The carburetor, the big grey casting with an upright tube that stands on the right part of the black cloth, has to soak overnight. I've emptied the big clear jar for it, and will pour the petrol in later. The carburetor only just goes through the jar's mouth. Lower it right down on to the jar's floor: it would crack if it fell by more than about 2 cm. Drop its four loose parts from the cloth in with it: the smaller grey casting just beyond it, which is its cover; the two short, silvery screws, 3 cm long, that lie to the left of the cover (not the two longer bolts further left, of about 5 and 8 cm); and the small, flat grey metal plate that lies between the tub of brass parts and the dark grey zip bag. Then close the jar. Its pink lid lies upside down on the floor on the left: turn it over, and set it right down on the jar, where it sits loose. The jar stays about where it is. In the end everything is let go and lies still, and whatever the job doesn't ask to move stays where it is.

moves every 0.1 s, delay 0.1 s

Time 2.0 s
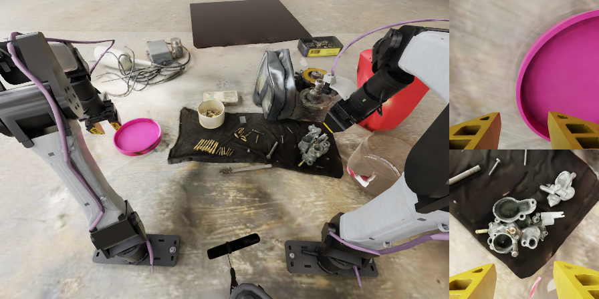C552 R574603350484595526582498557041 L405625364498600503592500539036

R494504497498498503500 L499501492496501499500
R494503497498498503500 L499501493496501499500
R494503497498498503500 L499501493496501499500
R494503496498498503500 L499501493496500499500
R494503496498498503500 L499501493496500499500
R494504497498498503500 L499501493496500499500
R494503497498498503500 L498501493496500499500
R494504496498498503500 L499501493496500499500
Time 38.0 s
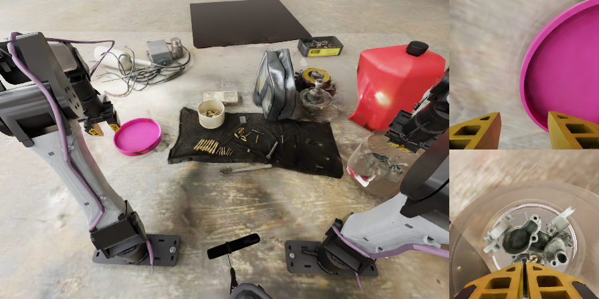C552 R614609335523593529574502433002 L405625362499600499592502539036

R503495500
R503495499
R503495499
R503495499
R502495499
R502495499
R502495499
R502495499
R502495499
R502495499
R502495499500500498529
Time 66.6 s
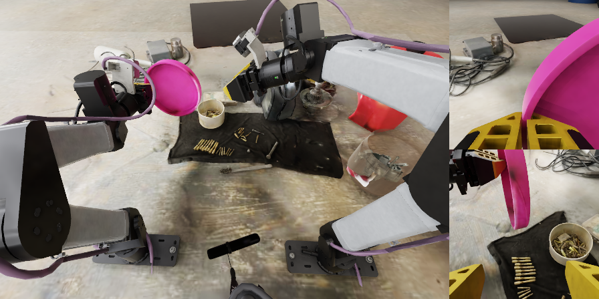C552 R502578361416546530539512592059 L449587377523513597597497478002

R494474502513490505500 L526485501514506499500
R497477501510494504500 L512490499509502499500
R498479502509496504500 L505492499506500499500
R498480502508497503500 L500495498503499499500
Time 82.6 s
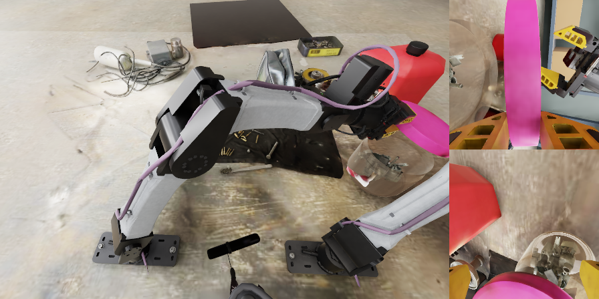C552 R650589334498591541506541409080 L602585332594532506532405503022

R492513495495501508500 L501509497499501502490
R492513495495501508500 L501508498
R492513495495501508500 L501508497
R492512495495501507500 L501508497
R492512495495501507500 L501508498
R492512495495500507500 L501508498
R492513495495500507500 L501508497
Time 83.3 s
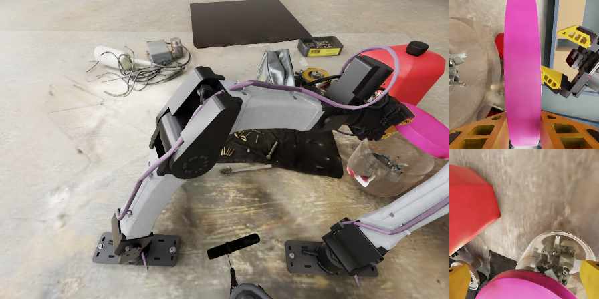C552 R650589334498591540505540409080 L601586332594533506533406503022

R492512495495500507500 L501508497
R492512495495500507500 L501508498
R492512495495500507500 L501508498
R492512495495500507500 L501508497
R492512495495500507500 L501508497
R492512495495501507500 L501508498
R493511496496501507500 L501508498
R495508497497500505500 L501508498
R496506498498500504500 L501508498
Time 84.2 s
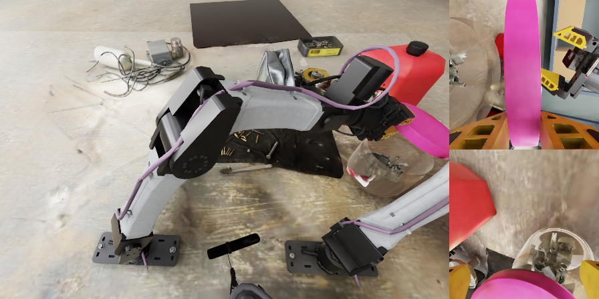C552 R649591333495592538504538408080 L601586332594533506533406503022

R497504499498500503500 L501508497
R498504499 L501508498
R498503499 L501507498
R497503499 L501506498
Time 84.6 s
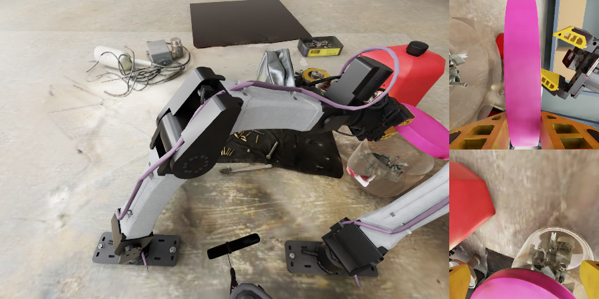C552 R649591333494592538503538408080 L602586332594533506533406503022

R497503499 L501505497
R498503499 L501505497
R498503499 L501504497
R496511499498499504483 L499511494
R495518499498498506483 L498518490499500500490
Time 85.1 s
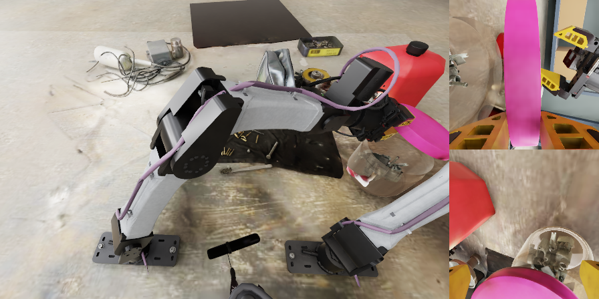C552 R649591333494592538503538407073 L602586332594533506533406503022

R492527499497497509467 L496525489499500499490
R490535499496496512476 L495524490500499497490
R490538499497494513465 L496513495500499494490
R489537500498494513477 L497503499501498491490
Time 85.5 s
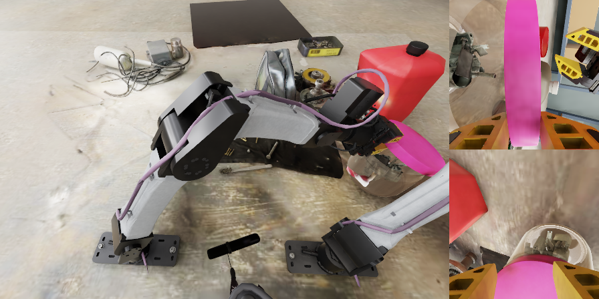C552 R647599333486593534502534406030 L600597328594535505535406503022

R488533501499494512471 L494502500500499492490
R487529500499494511482 L493501500499499493490
R485523500499495510495 L493501500499499491490
R482518500498495509500 L493503499499500490490
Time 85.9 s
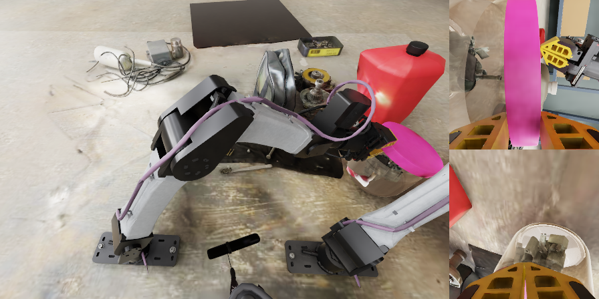C552 R645607332477592531503532405000 L599600328595529506529404502022

R480515501498496508500 L493504498499500490490
R480512501498496508500 L495505498498501490490
R483509501498496506500 L497503498498501492490
R487504502499497504500 L498501498498502494490
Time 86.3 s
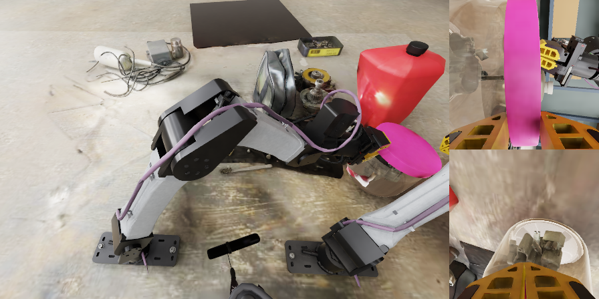C552 R642610332472592528502530405000 L598602328597522508522402501022

R489503502500497504500 L498500498498502496490
R490503501500498504500 L498500498498502497490
R491502501500498503500 L498500498498502497490
R491502501500498503500 L498501498498502498490
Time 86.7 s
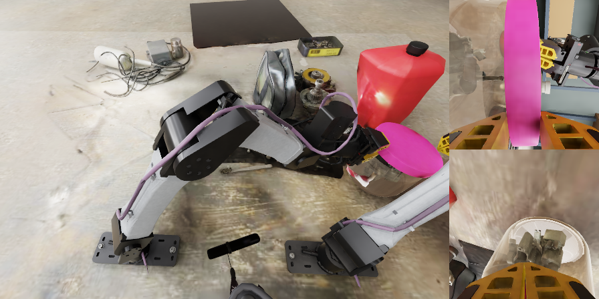C552 R642611332471592528502530405000 L598601328598520507520402501022

R491502501500498503500 L498501498498501498490
R491502501500498503500 L498501498498501498490
R491502501500498503500 L498501498498501498490
R492501501500498503500 L498501498498501498490
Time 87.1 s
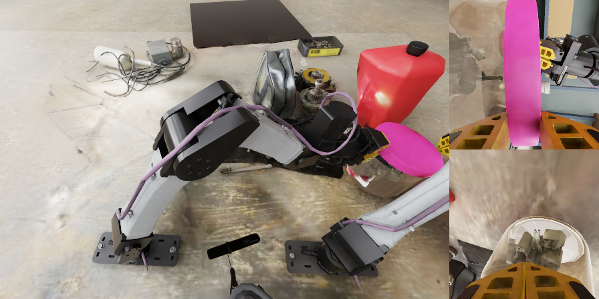C552 R641611332471592528502529404000 L598601328598520507520402502022

R493500502501498502500 L498501498498501498490
R494499502501498502500 L498501499498501498490
R494499502500498502500 L498501498
R494499502501498502500 L499501498
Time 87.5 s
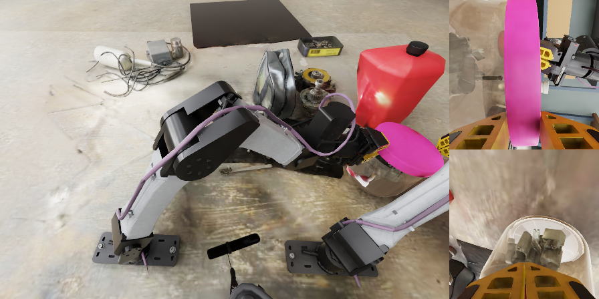C552 R641612332470591527502529404000 L597601328598519508519402502022

R494499502501498502500 L499501498
R494499502501498502500 L499501498
R494499502501498502500 L499502498
R494499502 L499501498
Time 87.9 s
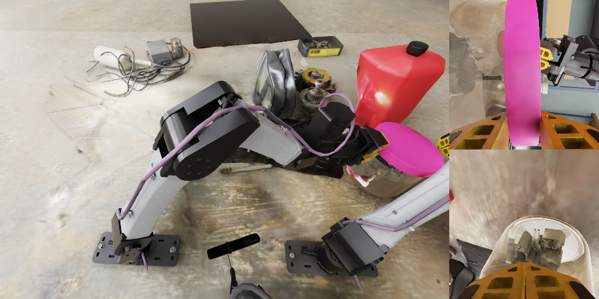C552 R641612332470591528503530405000 L597601328598519508519402503022

R494499501 L499501498
R495499501 L499501498
R495500500 L499502498
R495500500 L499501498
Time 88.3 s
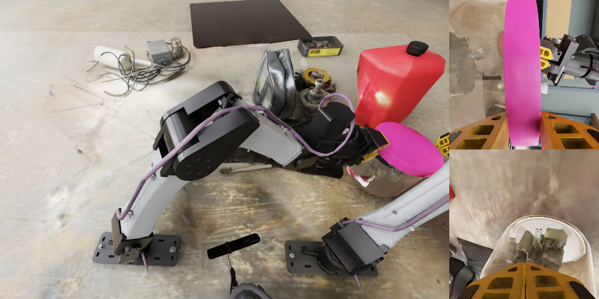C552 R641611332470591528503530405000 L597601328598519508518402503022

R495500499 L500501498
R495500499 L500501498
R496499499 L500501498
R496499500 L500501498
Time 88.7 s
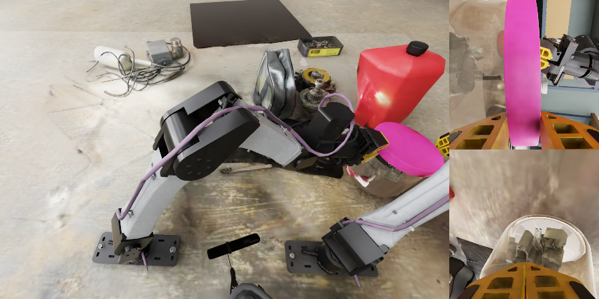C552 R640612332469591528503530405000 L597601328598518507518402503022

R496499500 L500501498
R493499499 L500503498
R490499499 L500504498
R487498499 L500505498
R488495501 L500506498500502501490
R489490502 L499505498
R490487502502501497500 L500505498
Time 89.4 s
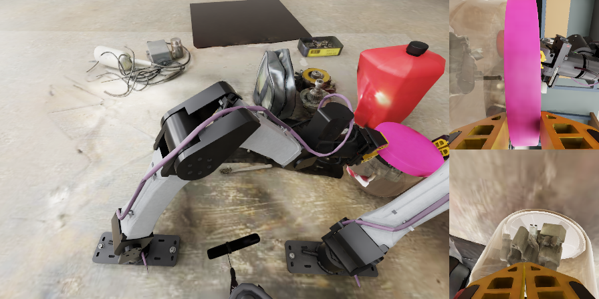C552 R637615331466591526503529404000 L597601328598518507518402503022

R491487501 L500505498
R491488501 L500505499
R490489500 L500506499500500502514
R490489500 L500506499500500502507
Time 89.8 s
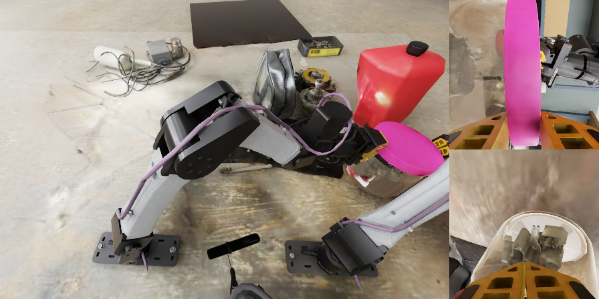C552 R637614332469591527504530405000 L597601328598517506517402503022

R489489500 L497504499499500506513
R491488500 L495503500499499511500
R491489499 L491501501499498515512
R491489499 L488500500499498520508
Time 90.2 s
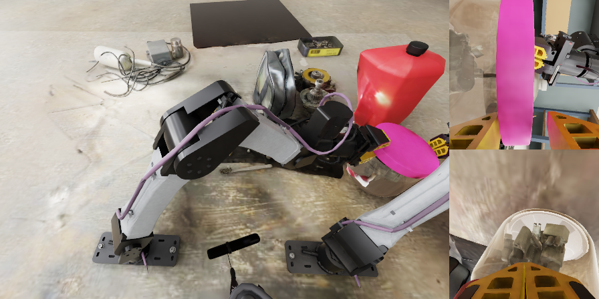C552 R636614332468591527505530405000 L597601328598521504520402503038

R491489499 L479495500499498520512
R492489499 L472488500500498519508
R492489499 L465477500501498514512
R494491498 L460470501503498511508
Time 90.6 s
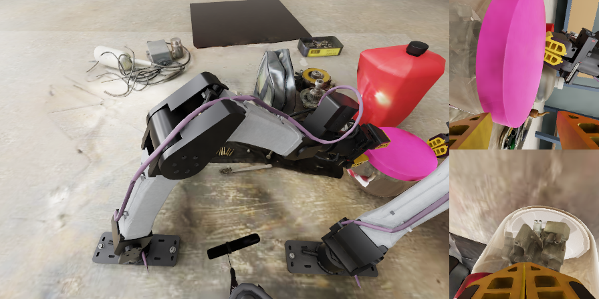C552 R635613332468591527505530405000 L592601326593537503536407506053

R495493498 L462475503503498509507
R495494498 L468485504502498508500
R504491499 L479495503501498507500
R513488499 L485501501501499506500
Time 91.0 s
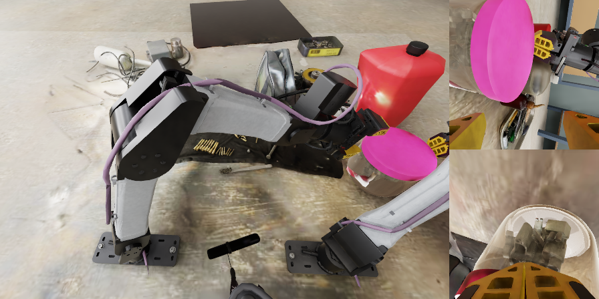C552 R635613332469591527505530405000 L584593326592540504540408505060

R523481500501502498500 L489500501501499505500
R530482500502503496500 L490497502502499504500
R529481497504504494500 L491494503502498503500
R528478496505505492500 L492493504503498502500
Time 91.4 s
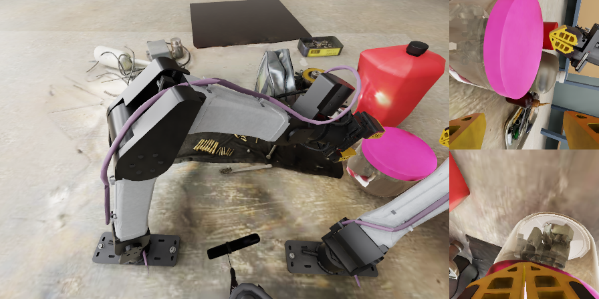C552 R643604334476592532505534406000 L583595326590543502543410506060

R522480497505505493500 L492492504503498502500
R519483498505504493500 L492492504503498501500
R512491499503503496500 L492492504503498501500
R509495498502502498500 L492492504503498501500
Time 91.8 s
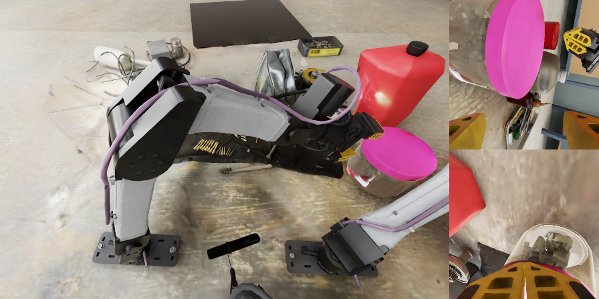C552 R648599334483592536505537407000 L583596325590543502543410506060

R508495499502502498500 L493491504503498501500
R508495499502502498500 L493490504503498501500
R507497498 L493491504503498501500
R507497498 L494492504502498501500
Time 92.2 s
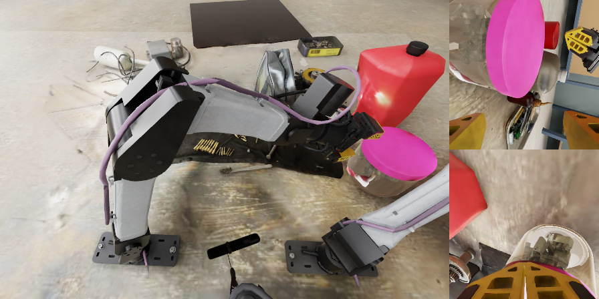C552 R648599334483592537505538408000 L583595325590543502543410505060

R507497498 L494493504502498501500
R507498498 L494493505502498501500
R507498498 L494493504502498501500
R507498498 L494493504502498501500
R507498498 L494493504502498501500
R507497498 L494493504502498501500
R507497499 L494493504502498501500
R505498500 L495494503
R503500500 L497496502
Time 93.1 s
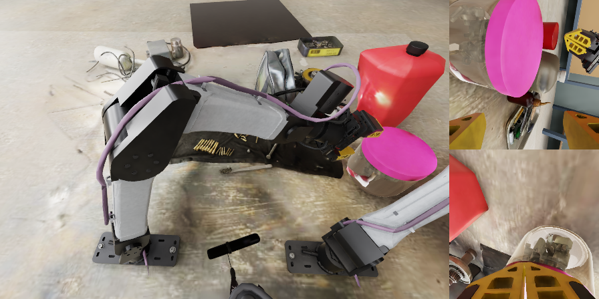C552 R649598333485591537504538408000 L582593326590543503543410504060

R503501500
R503501500 L499504501
R503501500 L500504501
R503501500 L500503501
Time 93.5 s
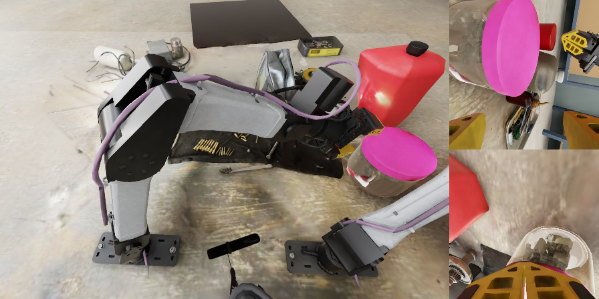C552 R649598333485591538504539408000 L581593326590543504543410504060

R503501500 L500503501
R502501500 L500503501
R502501501 L500503501
R502501501 L500503501
R502501501 L500503501
R502501501 L500503501
R502501501500500500540 L500502501
R502501501500500500540 L500503500
R501502501500500500540 L500502500
R500504500499500501521 L500502500
R500504500499500501514 L500502500
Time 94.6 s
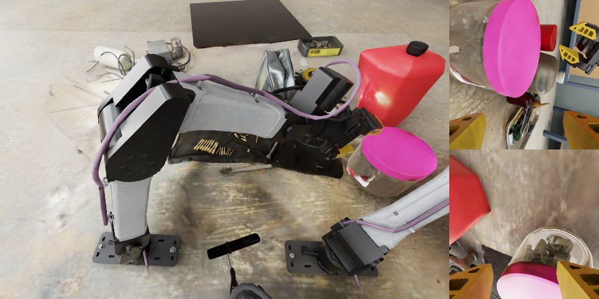C552 R650597333486591538504539408056 L581593326590543504543410504060

R500504500 L500502500
R500504500 L500502500
R500504500 L500502500
R500504500 L500502500
R500504500
R500504500
R500504500
R500504500
R500504500
R500504500
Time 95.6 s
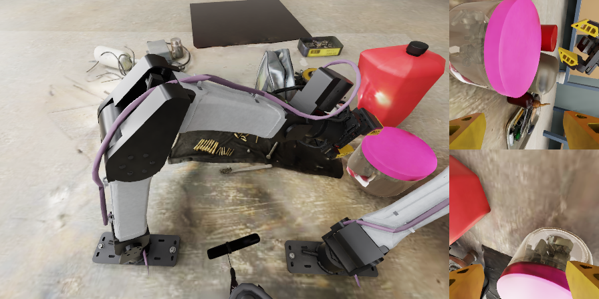C552 R650597333486591538504539408060 L581593326590543505543410504060

R500502500
hold
hold
hold
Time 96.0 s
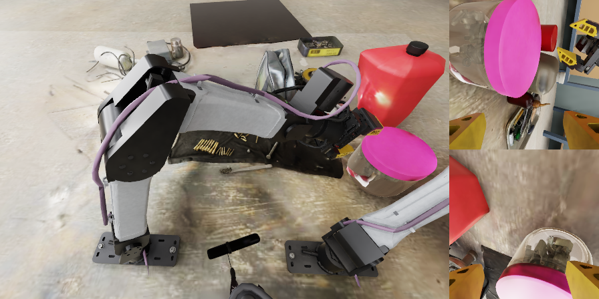C552 R650598333485591538504539408060 L581593326590543505543410504060

hold
hold
hold
hold
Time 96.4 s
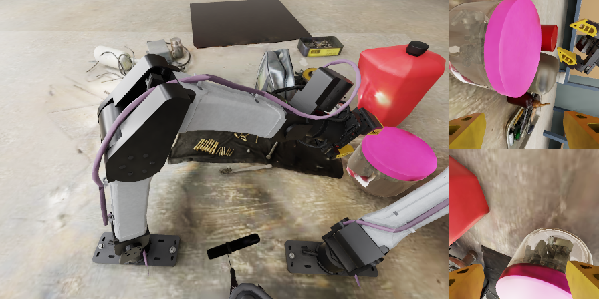C552 R650598333485591538504539408060 L581593326590543505543410504060

hold
hold
hold
hold
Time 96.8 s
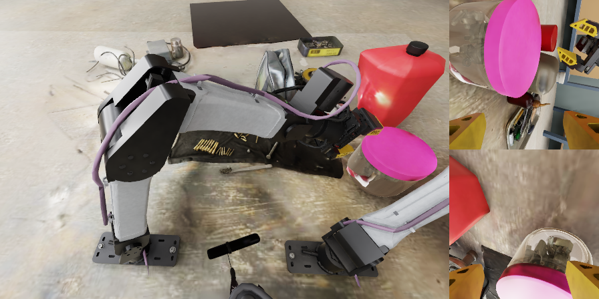C552 R650598333485591538504539408060 L581593326590543505543410504060

hold
hold
